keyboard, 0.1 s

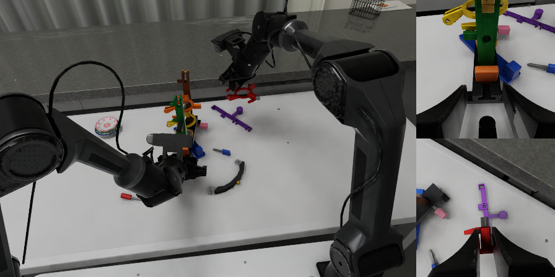R 58 436 660, -24 91 34, 78 -3 63, 11. L -89 548 488, 8 52 85, 99 2 -10, 42. Camera 582, -3 70 72, 100 4 0

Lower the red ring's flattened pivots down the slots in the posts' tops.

R> x11 L> f2 w2
